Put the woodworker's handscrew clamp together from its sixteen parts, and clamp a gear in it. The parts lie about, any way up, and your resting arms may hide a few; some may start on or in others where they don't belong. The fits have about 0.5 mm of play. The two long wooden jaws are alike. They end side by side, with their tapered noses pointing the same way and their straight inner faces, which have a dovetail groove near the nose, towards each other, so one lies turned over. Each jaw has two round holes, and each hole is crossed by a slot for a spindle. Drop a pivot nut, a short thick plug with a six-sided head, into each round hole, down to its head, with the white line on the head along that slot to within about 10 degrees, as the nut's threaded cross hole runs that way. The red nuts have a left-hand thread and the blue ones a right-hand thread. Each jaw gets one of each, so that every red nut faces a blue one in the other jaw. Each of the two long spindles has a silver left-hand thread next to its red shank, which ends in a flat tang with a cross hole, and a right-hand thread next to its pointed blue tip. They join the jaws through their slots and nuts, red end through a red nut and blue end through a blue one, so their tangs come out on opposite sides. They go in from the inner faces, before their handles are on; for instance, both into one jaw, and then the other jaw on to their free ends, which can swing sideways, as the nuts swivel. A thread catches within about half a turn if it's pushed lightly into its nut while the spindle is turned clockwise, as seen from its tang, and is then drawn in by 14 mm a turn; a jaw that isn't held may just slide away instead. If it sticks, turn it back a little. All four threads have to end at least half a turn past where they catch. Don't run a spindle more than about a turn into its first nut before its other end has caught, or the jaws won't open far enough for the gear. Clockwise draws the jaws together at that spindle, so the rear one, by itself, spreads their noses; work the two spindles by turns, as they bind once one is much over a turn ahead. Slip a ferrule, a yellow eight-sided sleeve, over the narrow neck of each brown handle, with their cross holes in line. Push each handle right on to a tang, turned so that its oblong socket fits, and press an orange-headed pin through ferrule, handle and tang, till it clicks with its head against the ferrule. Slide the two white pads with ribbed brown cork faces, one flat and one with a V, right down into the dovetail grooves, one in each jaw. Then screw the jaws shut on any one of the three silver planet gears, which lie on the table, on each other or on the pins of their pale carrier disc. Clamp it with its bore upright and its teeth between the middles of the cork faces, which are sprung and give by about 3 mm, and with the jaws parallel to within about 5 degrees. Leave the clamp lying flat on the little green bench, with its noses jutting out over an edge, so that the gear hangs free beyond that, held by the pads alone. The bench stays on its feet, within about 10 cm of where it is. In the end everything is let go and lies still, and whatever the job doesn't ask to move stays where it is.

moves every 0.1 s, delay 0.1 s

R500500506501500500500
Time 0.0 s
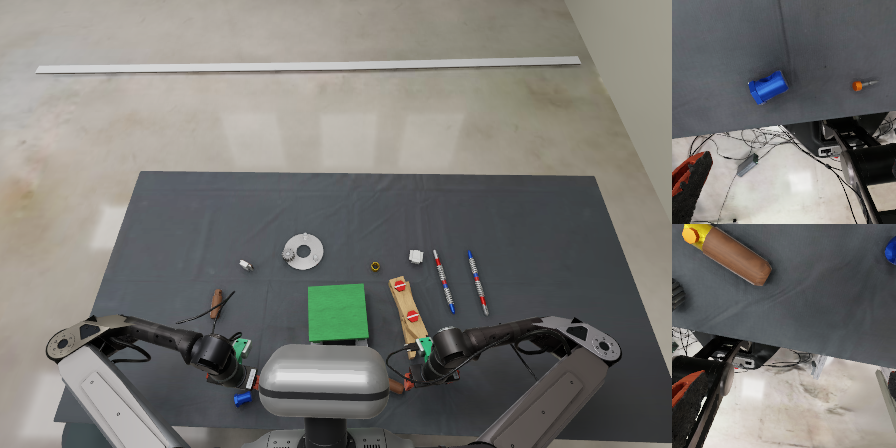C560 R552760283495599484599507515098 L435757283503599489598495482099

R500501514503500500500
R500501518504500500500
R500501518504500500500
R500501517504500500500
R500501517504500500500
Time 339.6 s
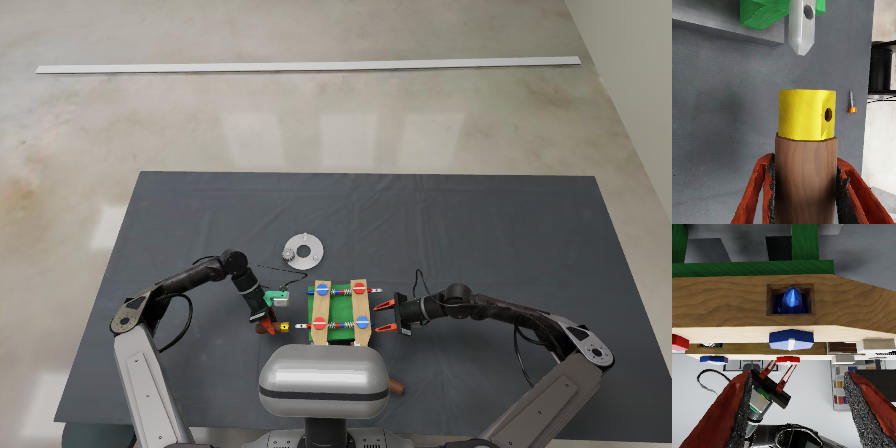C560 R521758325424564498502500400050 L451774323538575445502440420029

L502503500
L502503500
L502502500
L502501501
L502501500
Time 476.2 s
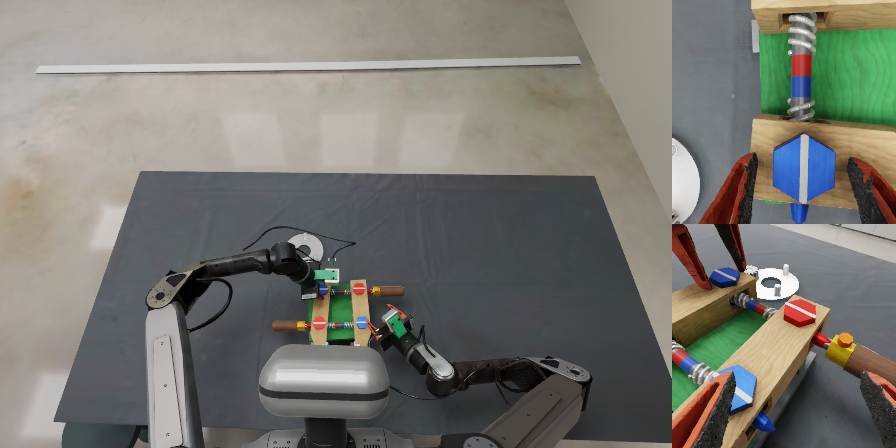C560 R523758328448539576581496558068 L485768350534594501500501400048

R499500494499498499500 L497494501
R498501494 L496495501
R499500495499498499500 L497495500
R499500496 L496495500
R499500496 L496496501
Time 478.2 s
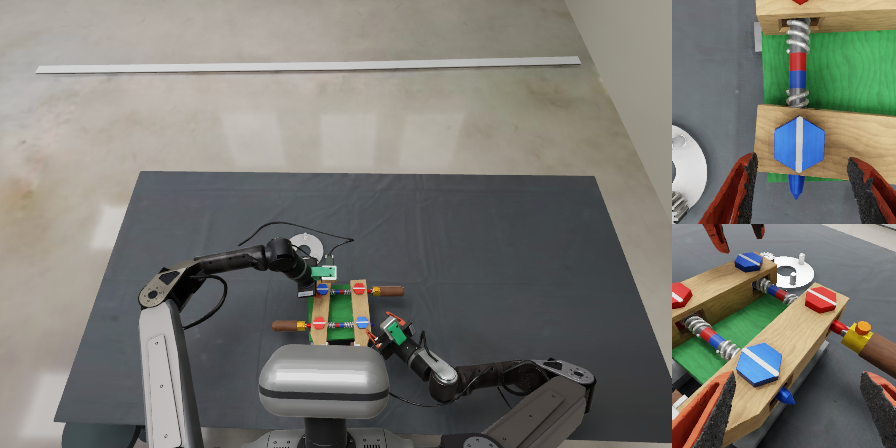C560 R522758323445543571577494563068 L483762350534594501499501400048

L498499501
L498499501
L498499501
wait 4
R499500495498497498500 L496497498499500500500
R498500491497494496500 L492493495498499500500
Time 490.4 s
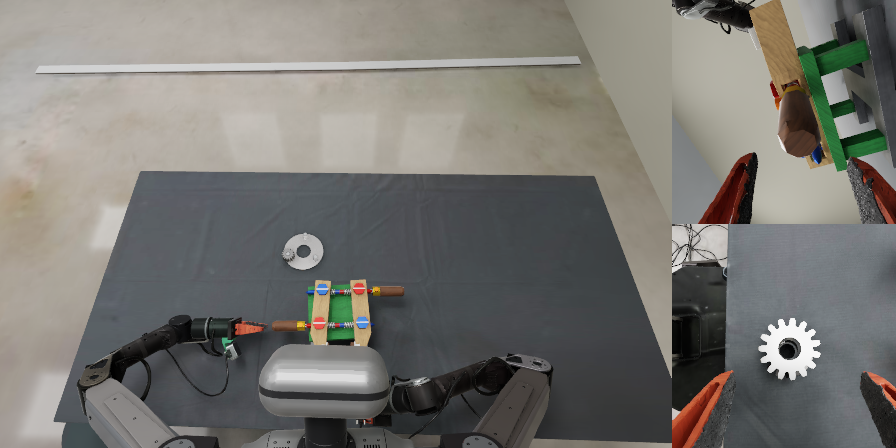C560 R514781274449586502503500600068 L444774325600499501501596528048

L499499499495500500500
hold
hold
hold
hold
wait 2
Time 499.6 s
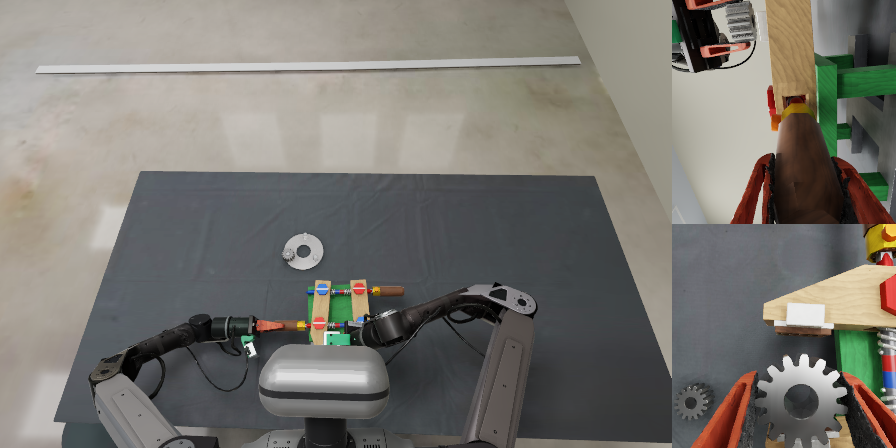C560 R497759305451587500501500600043 L458773326600499501501599513029

R498501502
R498501502
R498500502
R498500502
R498500502
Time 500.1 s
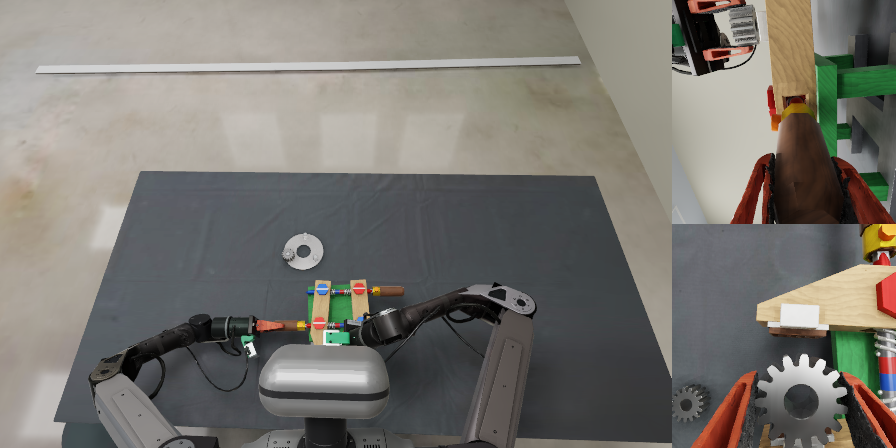C560 R497760306451587500501500600043 L458773326600499501501599513029

R499500502
hold
hold
hold
R500504502
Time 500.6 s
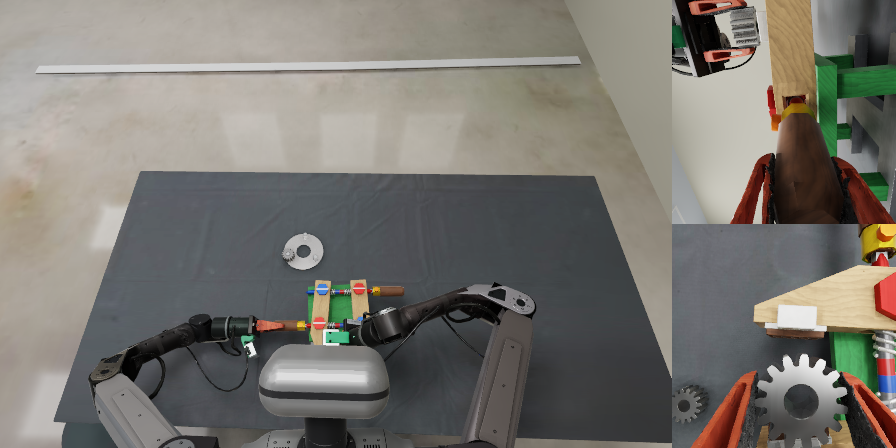C560 R496760306451587500501500600043 L458773326600499501501599513029

R502509503
R503511503
R503511502
R503511502
R502510502
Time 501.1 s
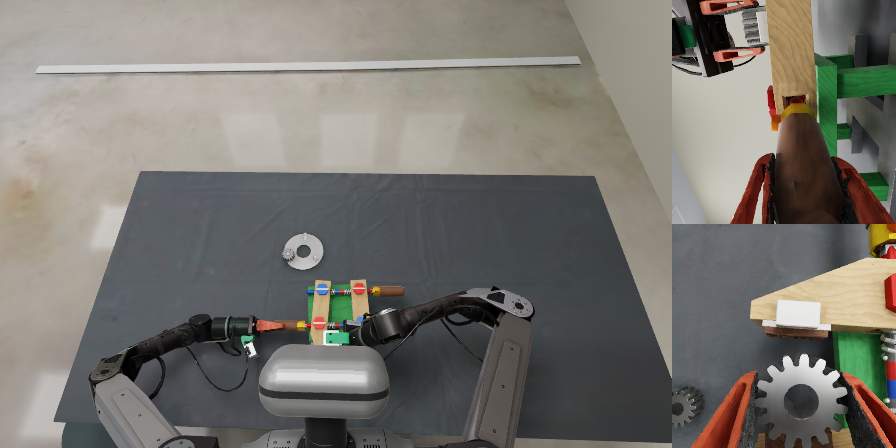C560 R496764307450587500500500600043 L458773326600499501501599513029

R503509502
R503505501
R503505502
R502506502
R502507502
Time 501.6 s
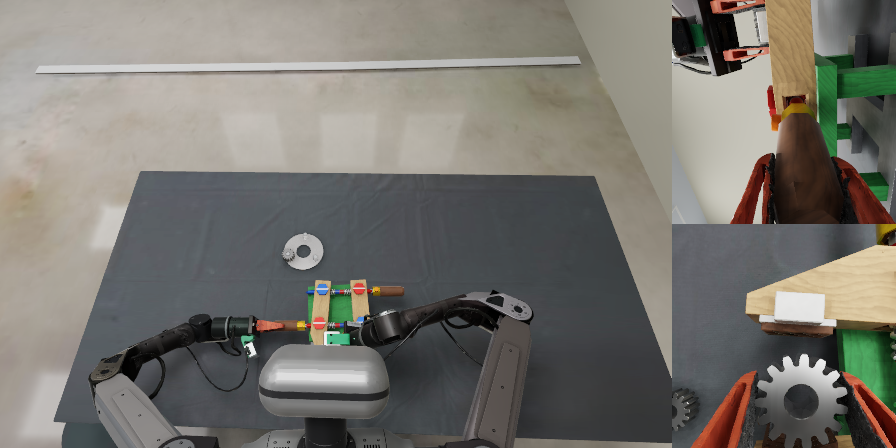C560 R496767307450587499500501600043 L458773326600499501501599513029

R502506502
R503506502
R503505502
R503505502
R502504502
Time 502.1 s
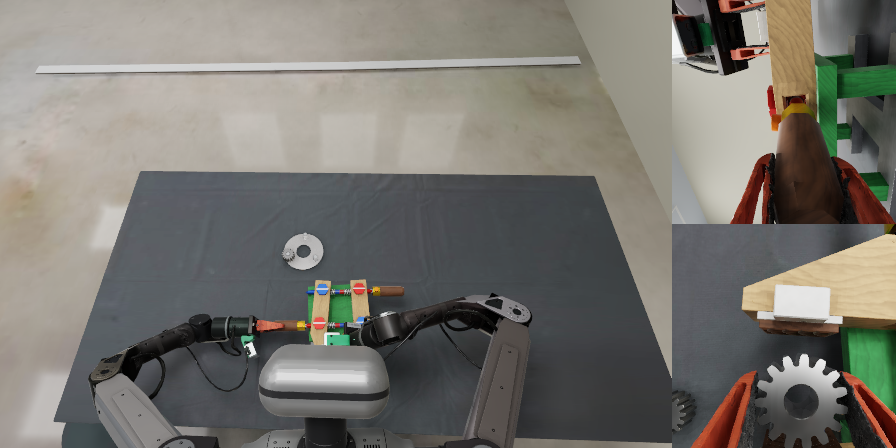C560 R496769307450587499500501600043 L458773326600499501501599513029

R502504502
R502504502
R503504502
R503503502
R503503502
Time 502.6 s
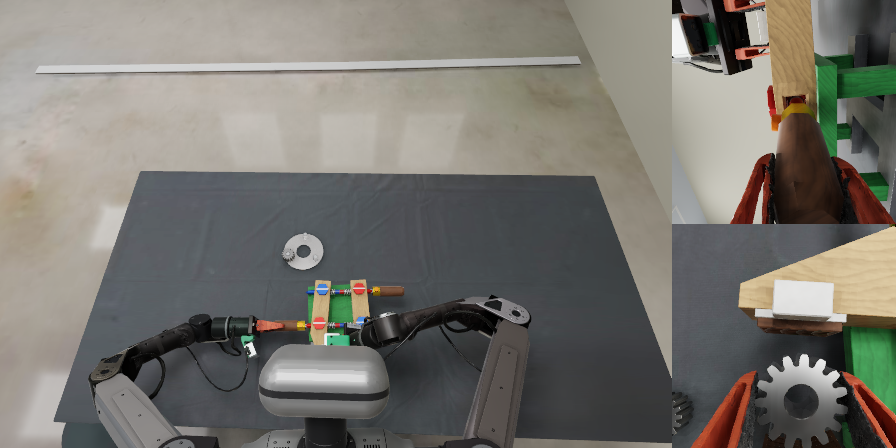C560 R496771307450586499500501600043 L458773326600499501501599513029

R502503503
R502504503
R502503502
R502503501
R502503502
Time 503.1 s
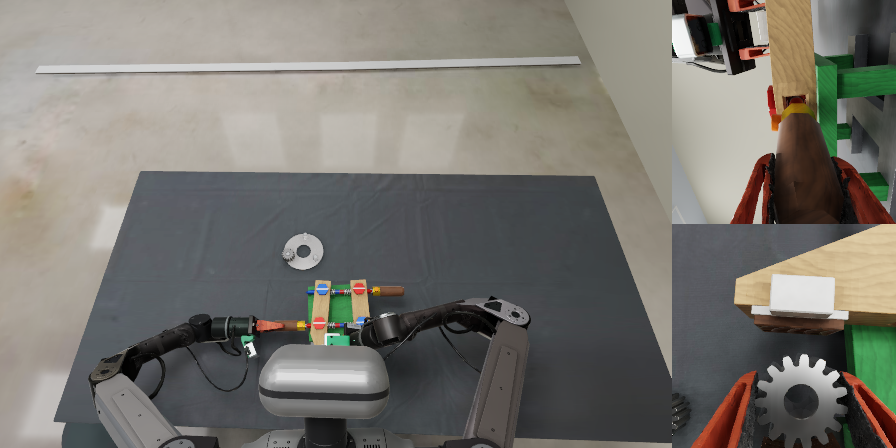C560 R497772307450587499500501600043 L458773326600499501501599513029

R502503502
R502503502
R502502501
R502501502
R502500502
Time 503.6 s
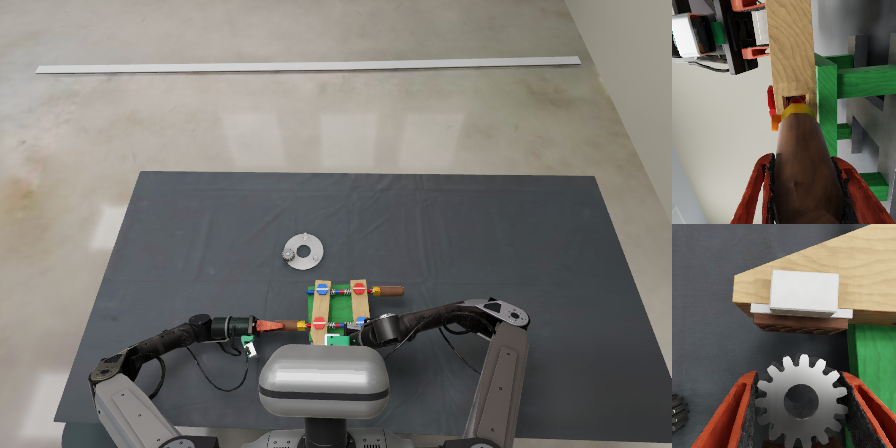C560 R497773307450587499500501600043 L458773326600499501501599513029

R502500502
R502500502
R502500502
R502500501
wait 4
L500500500522500501490
L500500500544500501490
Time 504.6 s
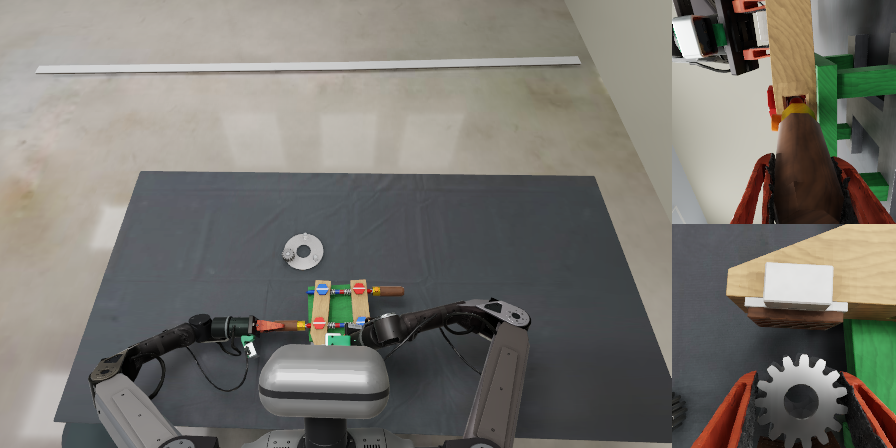C560 R497773307450587500501500600043 L458773326600499501501598520029

L500500500549500501490
L501500500549500502490
L501500500549500502490
L500501500550499502490
L500501500550499502490
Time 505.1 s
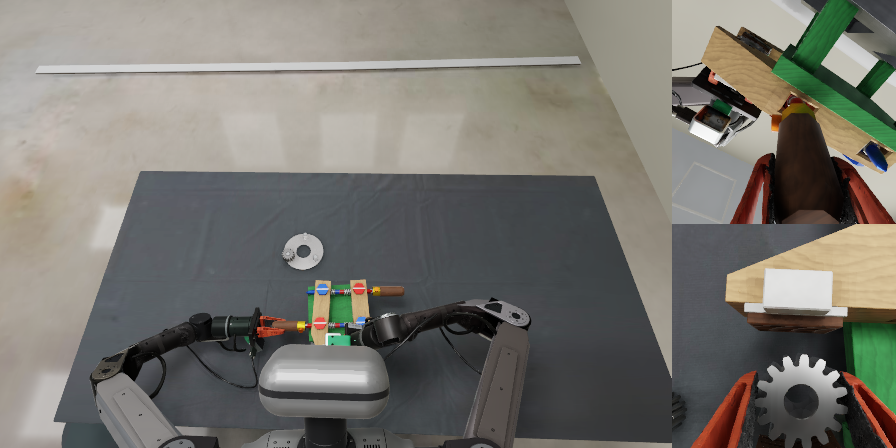C560 R497773307450587500501500600043 L459773325600499500500542591029

L500501501549499502490
R499500500 L500502502538499502490
R498499499 L500501501527500501490
R498499498 L499501501524500501490
R498499497 L500501502524499501490
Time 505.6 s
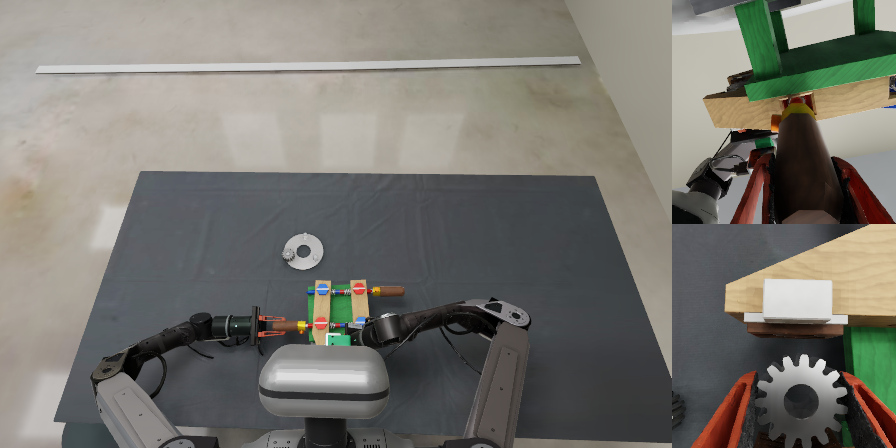C560 R497773308451587500501500600043 L459773325600498500499471596029

R498499497 L500501502516499501490
R497499496 L500501502527499502490
R496499496 L500501502545499502490
R496499496 L499501503549499502490
R497499496 L499501503549498502490
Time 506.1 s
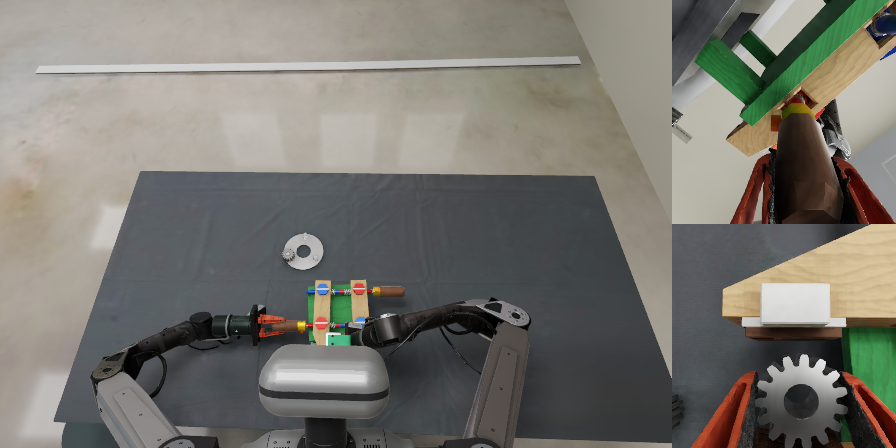C560 R497773308451587501501500600043 L459773325600498500499421562029

R497499496 L499500503550498502490
R497499496 L499501503550498503490
R498499497 L498501503549498503490
R499500498 L498501504549498502490
L498501503550498502490
